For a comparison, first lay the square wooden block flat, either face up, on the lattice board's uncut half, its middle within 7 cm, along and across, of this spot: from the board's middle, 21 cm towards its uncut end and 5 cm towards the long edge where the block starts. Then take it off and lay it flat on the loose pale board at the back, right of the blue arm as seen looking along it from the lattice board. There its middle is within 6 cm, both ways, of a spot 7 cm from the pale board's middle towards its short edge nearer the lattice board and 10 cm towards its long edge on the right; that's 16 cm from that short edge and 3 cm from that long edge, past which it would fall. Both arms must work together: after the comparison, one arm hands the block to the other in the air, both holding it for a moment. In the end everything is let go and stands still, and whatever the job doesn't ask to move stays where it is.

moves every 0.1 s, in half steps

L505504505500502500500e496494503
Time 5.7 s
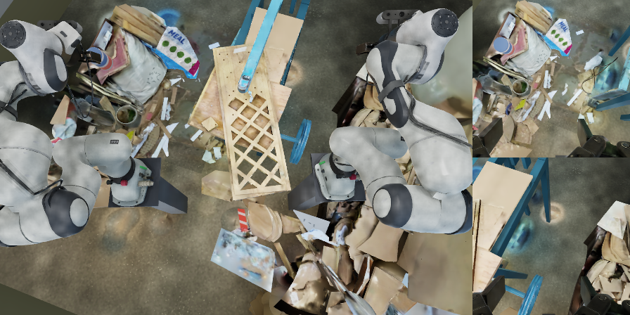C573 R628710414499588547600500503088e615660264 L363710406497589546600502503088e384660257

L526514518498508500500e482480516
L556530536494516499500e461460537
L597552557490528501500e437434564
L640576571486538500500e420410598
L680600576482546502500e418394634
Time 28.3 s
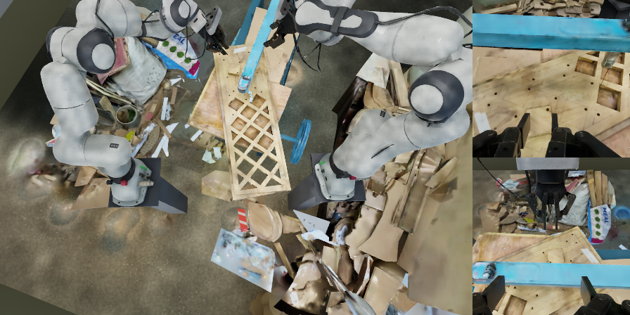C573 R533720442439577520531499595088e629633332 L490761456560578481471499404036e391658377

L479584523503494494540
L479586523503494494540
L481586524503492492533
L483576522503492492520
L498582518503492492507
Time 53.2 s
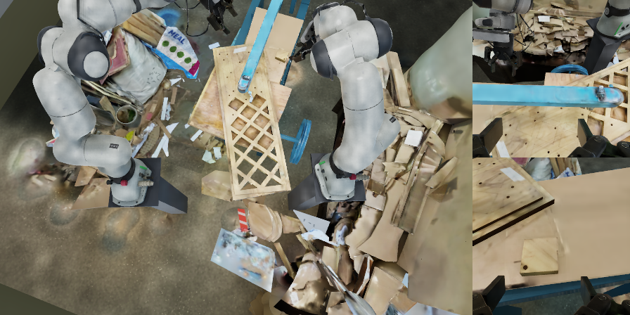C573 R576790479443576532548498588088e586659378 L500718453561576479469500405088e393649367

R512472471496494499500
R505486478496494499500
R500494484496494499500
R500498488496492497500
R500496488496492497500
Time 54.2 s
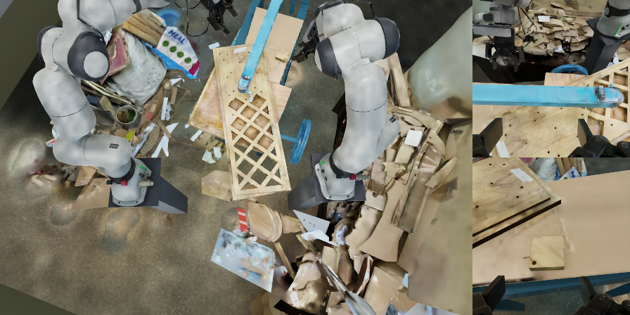C573 R577788476443577529545499589088e588656376 L500718453561576479469500405088e393649367

hold
hold
hold
hold
hold
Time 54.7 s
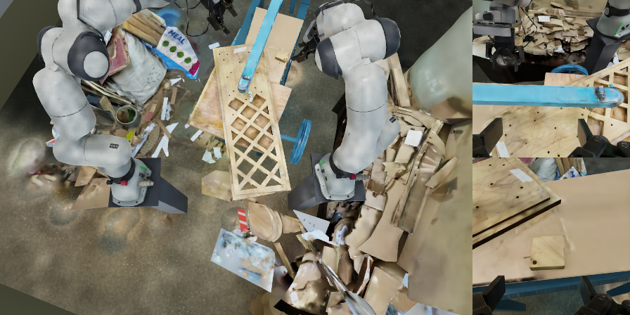C573 R577787476443577529546500589088e589656375 L500718453561576479469500405088e393649367

hold
hold
hold
hold
hold
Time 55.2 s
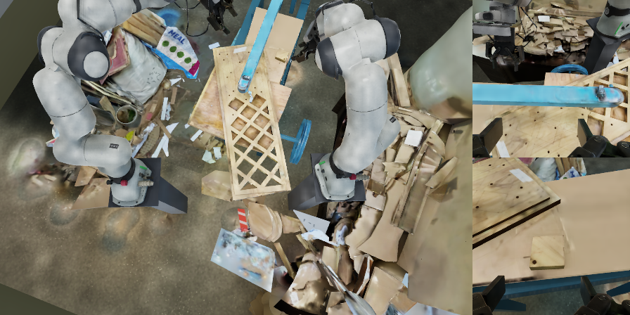C573 R577787476443577529546500589088e589656376 L500718453561576479468500405088e393649367

hold
hold
hold
hold
hold
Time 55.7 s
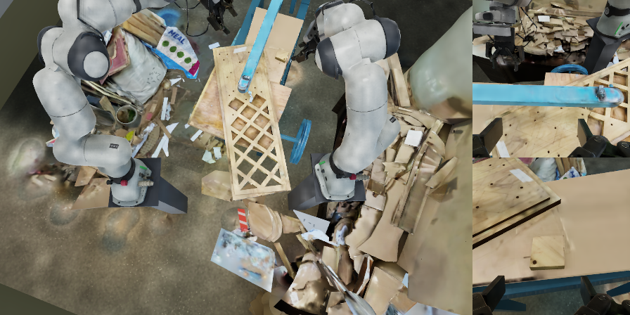C573 R577787476443577529546500589088e589656376 L500718453561576479468500405088e393649367

done
